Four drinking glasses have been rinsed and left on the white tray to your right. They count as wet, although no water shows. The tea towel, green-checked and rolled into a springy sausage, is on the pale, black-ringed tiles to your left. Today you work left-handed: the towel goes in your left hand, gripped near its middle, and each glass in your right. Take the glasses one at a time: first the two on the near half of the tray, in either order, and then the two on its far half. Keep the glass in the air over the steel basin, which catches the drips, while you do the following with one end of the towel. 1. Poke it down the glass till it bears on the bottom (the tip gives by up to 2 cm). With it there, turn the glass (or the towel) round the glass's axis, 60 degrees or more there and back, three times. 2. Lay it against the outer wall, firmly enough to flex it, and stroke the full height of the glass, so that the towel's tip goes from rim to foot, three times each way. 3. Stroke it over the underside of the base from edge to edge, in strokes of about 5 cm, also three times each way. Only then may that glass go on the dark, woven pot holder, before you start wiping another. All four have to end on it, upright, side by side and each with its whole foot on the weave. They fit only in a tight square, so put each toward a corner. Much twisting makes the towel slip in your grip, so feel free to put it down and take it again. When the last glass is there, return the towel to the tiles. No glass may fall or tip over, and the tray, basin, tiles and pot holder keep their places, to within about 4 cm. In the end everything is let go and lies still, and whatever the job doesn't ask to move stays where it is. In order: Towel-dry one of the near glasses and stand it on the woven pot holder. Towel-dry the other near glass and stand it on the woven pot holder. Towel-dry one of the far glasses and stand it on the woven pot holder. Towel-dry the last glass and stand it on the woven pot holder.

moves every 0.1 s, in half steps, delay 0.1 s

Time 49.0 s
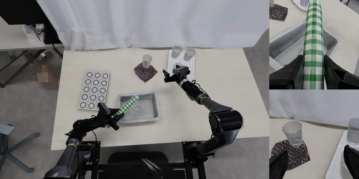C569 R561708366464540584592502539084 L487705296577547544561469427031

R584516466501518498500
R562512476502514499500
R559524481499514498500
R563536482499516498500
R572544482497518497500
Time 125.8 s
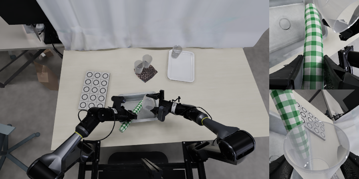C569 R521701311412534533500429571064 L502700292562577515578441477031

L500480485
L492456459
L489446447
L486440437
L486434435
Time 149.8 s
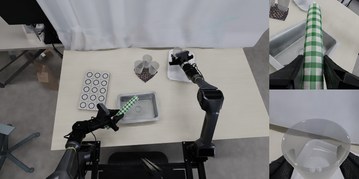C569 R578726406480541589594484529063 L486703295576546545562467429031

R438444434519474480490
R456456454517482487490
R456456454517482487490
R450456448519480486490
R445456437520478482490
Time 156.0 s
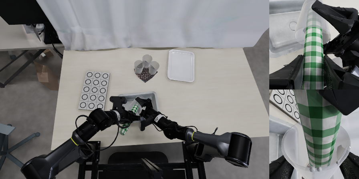C569 R507696306432536564499412548063 L500686288548584524588455482031

R489490491 L496502501
R490490493503498503490 L498502499492494486490
R490490494505500509490 L498502501486486473490
R491490496505502511490 L499502498483480461490
R493496496507502510490 L503498497481478455490
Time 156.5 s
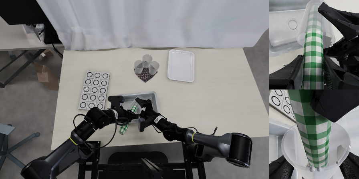C569 R507694305433534566503412548063 L499686289553582522585449488031

R492500494507502510490 L503498497481478454490
R492502494507502510490 L505498496480478452490
R490500494507502510490 L506496498482478451490
R490500494507502509490 L504494499483476453490
R490500494507502509490 L504494499483476453490
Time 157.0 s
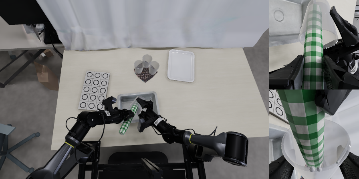C569 R507694305434526570512411544063 L499687288572566521566426510031

R490500494507502510490 L504494499481476454490
R492500494507502510490 L504494499481476454490
R492500494507502510490 L504494499481476454490
R492500494507502509490 L503494497481478454490
R490502494507500510490 L503492495481478454490
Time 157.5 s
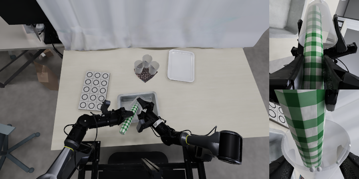C569 R507694305435518574521411540063 L499687288585546527538412530031

R490502494503498503490 L501492498495492481490
R490504494501494496490 L501492498509506508490
R489504491499490488490 L501494496516516529490
R489504491496488485490 L499496498519520538490
R490502493496488485490 L499498498520522542490
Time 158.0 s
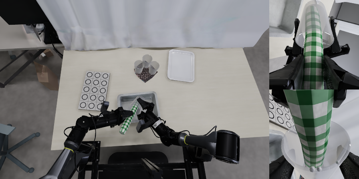C569 R507694305436517575522411539063 L500686288586544528536411529031

R488500495496488485490 L500500500520520542490
R486498496498488486490 L498500501520520542490
R486496496498488486490 L499502502518520543490
R488496495498488486490 L499502502518520543490
R488496495496488487490 L500504500518520543490
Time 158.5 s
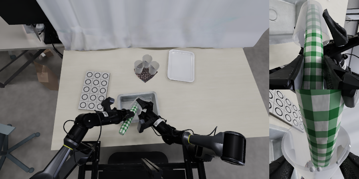C569 R507695305434526570512411544063 L499685288574564523564423508031

R489496497496490487490 L499504498518520543490
R489496497496490487490 L499504498518520543490
R491496496496490487490 L499504498518520543490
R491496498496490487490 L498504499520520542490
R491494498500494494490 L498504499506504515490
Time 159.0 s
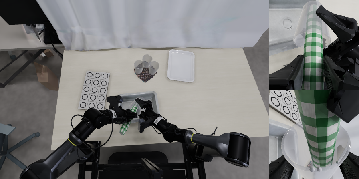C569 R507696304433534566502412547063 L500686288555581523584447488031

R491492498503498503490 L496504501492490488490
R491490498505502509490 L498504501482482468490
R494492500505504511490 L501502498480478458490
R493496496507502510490 L503498497481478454490
R492500494507502509490 L503498497481478454490
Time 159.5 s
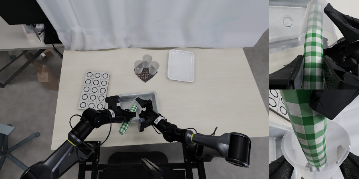C569 R507694305433531568507412547063 L499687288561577521579439497031

R490500494509502508490 L503496497483478453490
R490500494509502510490 L506496498483478453490
R491500496507502510490 L506496498483476453490
R491500496507502510490 L504494499481476454490
R490500494507500510490 L502494499481476454490
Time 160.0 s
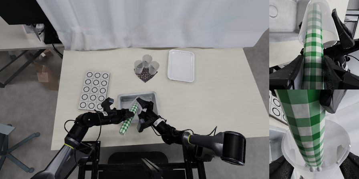C569 R507694305435523572516411542063 L499687288578558523556419518031

R491500492507500510490 L503494497481476454490
R490500493507500510490 L505494495481478454490
R490500493507502510490 L503494495481478454490
R490500493505500505490 L501492498486484466490
R491502492 L501492496495492481490
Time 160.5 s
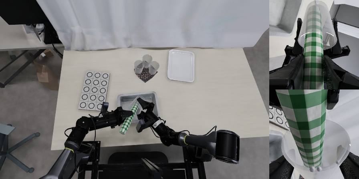C569 R507694306436515575524411538063 L500687288587538531526411536031

R492504494 L503492495499498490490
R492504494 L502496493
R492506494 L500496494
R492506494 L500496494
R495504495 L501496496
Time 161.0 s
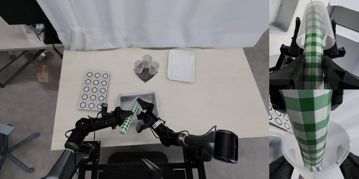C569 R507694305436514575524410537063 L500687288588534532521410538031

R495500497 L501496498
hold
hold
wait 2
R498498501499496496490 L500502500506506515490
R498500501498494492490 L500502500513514530490
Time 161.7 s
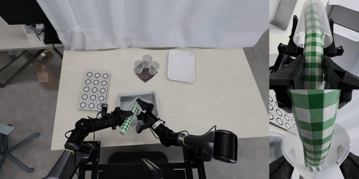C569 R506694305435514575524410537063 L500686288589533532520410538031

R498500501495494491490 L499500502518518541490
R500496500495494489490 L497502505521520544490
R501494502495494489490 L496504507521520546490
R501494504495494489490 L496504509521520546490
R503496503495496489490 L497504511522518548490
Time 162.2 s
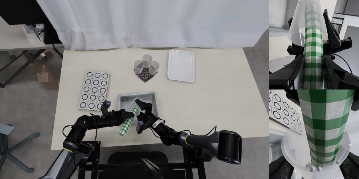C569 R505695304433521571515410541063 L500685286583550524546414521031

R503496503495496489490 L497506511522518548490
R503494503495496489490 L498506513521518546490
R506494507495496489490 L496504516523518545490
R506494507495496489490 L498502515523516545490
R506496507493496491490 L498502513523518545490
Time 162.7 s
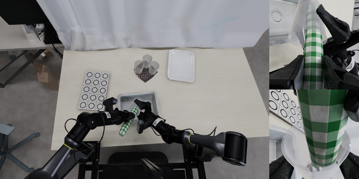C569 R505695304431529567505411544063 L500685286568570521572430500031

R505496505493498491490 L497504511521518546490
R505496505493498490490 L498504513523518545490
R505494505497500497490 L498504513509504518490
R506492507500504506490 L496502516497488490490
R506490507502508514490 L499500513487480470490
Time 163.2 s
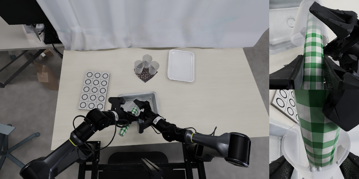C569 R505696303431536563498412547063 L499686287552583521585450485031

R506490507504510515490 L501500510485476461490
R506496507504510513490 L503498512484476457490
R505500505503508512490 L503496512486476456490
R507500502504508513490 L503496512486476456490
R507500502506508513490 L501496512486474456490
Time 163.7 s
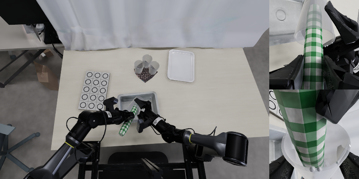C569 R505694304432528568508411544063 L499687287569570520570429506031

R507500502506508513490 L501496512484474457490
R505500503506508513490 L501494512484474457490
R505500503504508513490 L501494510484474457490
R506500500504508513490 L500494508484476457490
R506502500503508512490 L500496506484476457490
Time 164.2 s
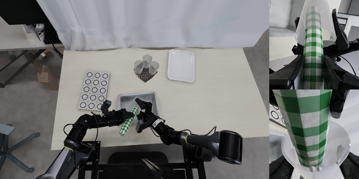C569 R505694305433519572517410540063 L500687287584549525543414526031

R506502500503508512490 L500494506482476457490
R507504502501504504490 L500494506496490485490
R509504502497500497490 L500496506508504514490
R509506502493498491490 L498498507518516534490
R509506502493496490490 L496500509521520544490
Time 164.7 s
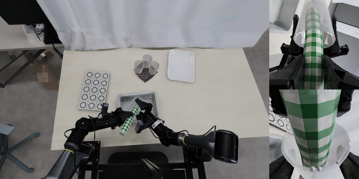C569 R505694304434515573521410538063 L500686287588538529528410534031

R507504502494496487490 L496502509521520546490
R505502503494496487490 L496502507521520546490
R503500503494494487490 L496506509521518546490
R504498505495496489490 L498506513521516546490
R505496505493496490490 L498504515521516546490
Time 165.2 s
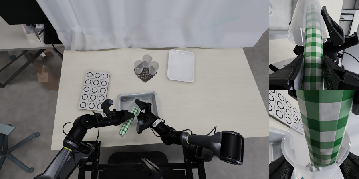C569 R505695304432524569511410542063 L500685286578558522557419512031

R505494505495496489490 L496504516521516546490
R505494505493496490490 L496502516523518545490
R506496507493496490490 L498504513523518545490
R506496507493498491490 L497504511523518545490
R505496505493498491490 L498504513524518547490
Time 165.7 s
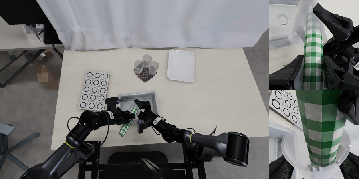C569 R505695303431533565501411546063 L500685287561577521579440492031

R516504527493498496490 L492504509517512531490
R524514547494498502490 L489502505510504514490
R530520562488494510490 L488500501506502500490
R532530562484488511490 L487496498505502495490
R542544553478484510490 L495492489504504491490
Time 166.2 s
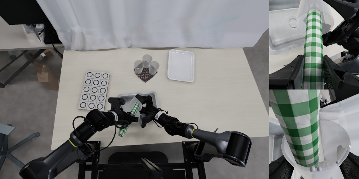C569 R508696311429534561500412548063 L498686286550584522586453482031

R548548545476482509490 L506486484503504489490
R555532509474484511490 L505482459502504487490
R555514480477484513490 L498482442502504487490
R540504474482490511490 L497486451502502491490
R532492474483492513490 L484502467502500491490
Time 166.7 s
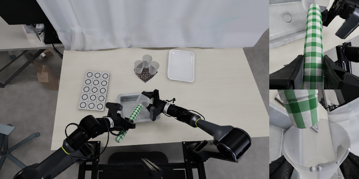C569 R517703316420538547497420560063 L498684278557579520582447478031

R526488476483494515490 L472516481502500493490
R525488478485496513490 L471520487503500495490
R517494485488496510490 L482518503502500493490
R513496496490498509490 L492518515503500495490
R511496501490500509490 L495518520503502495490
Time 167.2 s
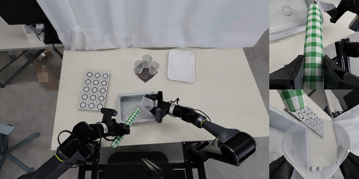C569 R520701311415536538497425566063 L493687274561577520579443478031

R509498504490500507490 L499514519
R507500504491502507490 L499512519
R507500509491502507490 L499512519503500497490
R505498511493502506490 L499512519
R505498511491504507490 L500512521
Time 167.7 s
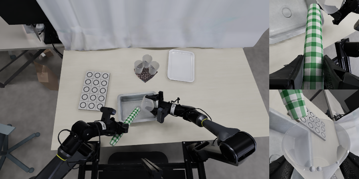C569 R520701310413535533497427568063 L492689276563575519577441475031

R505496511493504506490 L499510519503498497490
R507496510495506505490 L501506516
R507496510497506503490 L501504512
R505496511497506503490 L501502510
R505498511497506503490 L501504510
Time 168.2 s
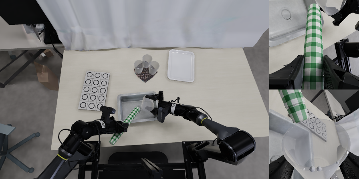C569 R520701310412535532497429570063 L492690277565574519576440474031

R505498509 L501504510
R502498506 L501502510
L500502506
hold
hold
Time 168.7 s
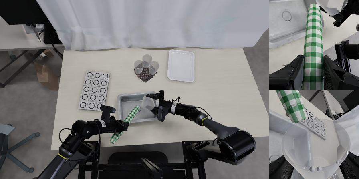C569 R521701311412534534500429571063 L492691278565573520576440474031

hold
hold
L525498516
L550496531
L546492531
L535508542
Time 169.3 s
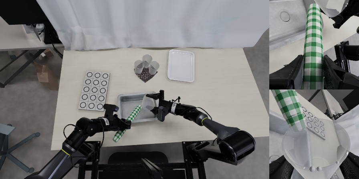C569 R521701311413534534500429571063 L496691281564574519576440476031

L525528551
L525538559
L522534554
L516528543
L505492503
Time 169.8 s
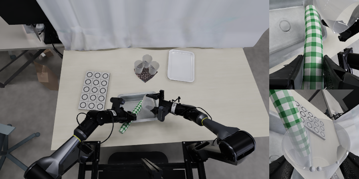C569 R521701311413534534500429571063 L501699291563575519577441476031

L497462468
L490450451
L488440437500504500490
L487436433
L485432433
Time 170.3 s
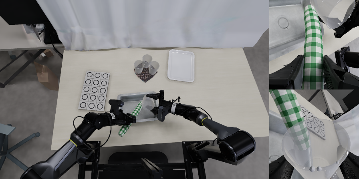C569 R521701311413534534500429571063 L500693285564575519577440477031

L489452453
L493470475
L501502512
L508524537
L512534549
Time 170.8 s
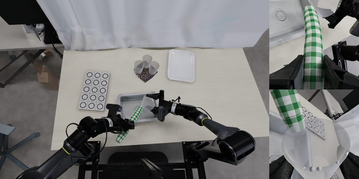C569 R521701311413534534500429571063 L499688280563575519577441476031

L516544558
L517546562
L518548563
L512530542
L508512523
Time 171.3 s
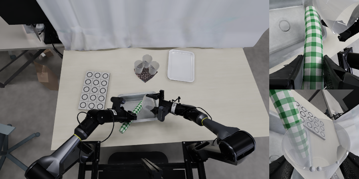C569 R521701311413534534500429571063 L502699291563575518577441476031

L500480485
L492456459
L489446447
L488442435
L487436433
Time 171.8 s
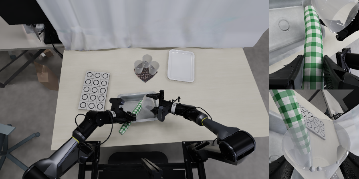C569 R521701311413534534500429571063 L501696288564575519577440477031

L485432433
L489450453
L492470473
L501502510
L509524539
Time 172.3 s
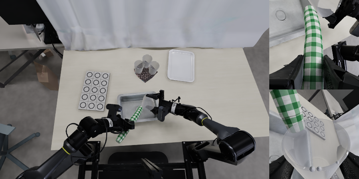C569 R521701311413534534500429571063 L499688279563575519577441477031

L512534549
L516544558
L517548562
L518548563
L513530544
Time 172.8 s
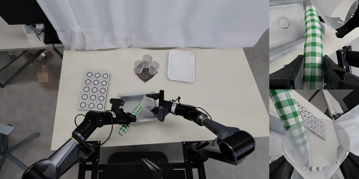C569 R521701311413534534500429571063 L501697289563576518577441476031

L508512523
L500480485
L492456459
L487448448
L486442435
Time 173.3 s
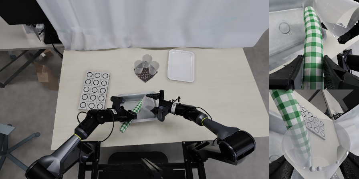C569 R521701311413534534500429571063 L501697290564575519577440477031

L487436433
L485432432
L489450453
L492470473
L501502512
